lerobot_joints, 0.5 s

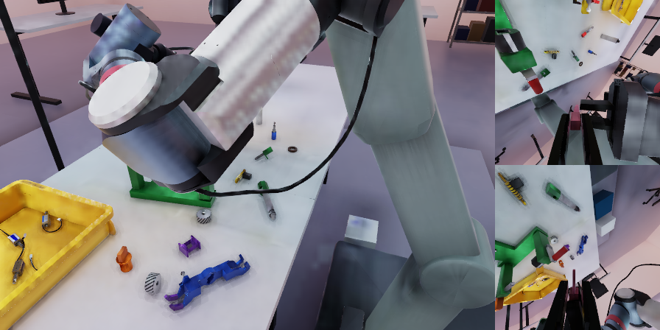R joints -57 -36 38 -122 -76 81 105, 215 57 248, -22 61 -76, -83 29 48, 16. L joints -39 60 -22 -117 106 79 39, 230 85 253, -32 -70 -64, 20 -71 68, 13. Camera -87 676 538, 33 -77 -54, -92 -39 -1
{"right_j1.pos": -56.9, "right_j2.pos": -35.9, "right_j3.pos": 38.2, "right_j4.pos": -122.2, "right_j5.pos": -76.4, "right_j6.pos": 80.7, "right_j7.pos": 105.5, "right_grip.pos": 34, "left_j1.pos": -39.1, "left_j2.pos": 60.0, "left_j3.pos": -21.8, "left_j4.pos": -117.2, "left_j5.pos": 106.5, "left_j6.pos": 78.7, "left_j7.pos": 39.2, "left_grip.pos": 29}

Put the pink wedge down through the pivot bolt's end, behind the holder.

{"right_j1.pos": -58.2, "right_j2.pos": -40.1, "right_j3.pos": 32.9, "right_j4.pos": -124.6, "right_j5.pos": -82.5, "right_j6.pos": 83.3, "right_j7.pos": 106.0, "right_grip.pos": 36, "left_j1.pos": -39.1, "left_j2.pos": 60.0, "left_j3.pos": -21.8, "left_j4.pos": -117.2, "left_j5.pos": 106.5, "left_j6.pos": 78.7, "left_j7.pos": 39.2, "left_grip.pos": 0}
